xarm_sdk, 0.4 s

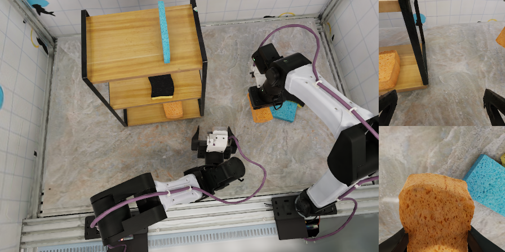R 337 -197 106, 5 3 -100, 10 -99 -2, 41. L 262 -35 105, 95 -13 -29, -14 -99 -1, 95. Camera 28 58 873, 32 -2 -95, -9 -100 -1
right.set_servo_cartesian([336.8, -197.4, 106.2, -178.8, -2.9, 5.8])
right.set_gripper_position(366)
left.set_servo_cartesian([262.2, -35.0, 105.0, -178.6, -73.3, -9.2])
left.set_gripper_position(841)

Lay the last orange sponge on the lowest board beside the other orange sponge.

right.set_servo_cartesian([344.7, -143.8, 97.1, -176.7, 0.0, -5.1])
right.set_gripper_position(270)
left.set_servo_cartesian([259.4, -65.3, 99.6, -165.3, -72.0, -22.6])
left.set_gripper_position(848)
